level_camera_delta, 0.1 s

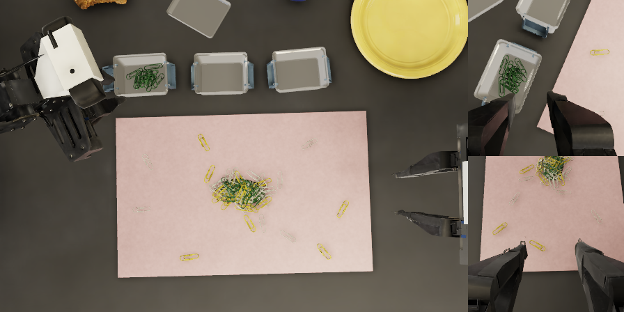R 192 680 1, -72 69 0, 1 1 100, 40. L -167 724 133, 55 80 25, 43 -1 -91, 24. Camera 862, -2 100 7, 100 2 0

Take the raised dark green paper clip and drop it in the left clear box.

R500500500500500500501 L485477466502509494502
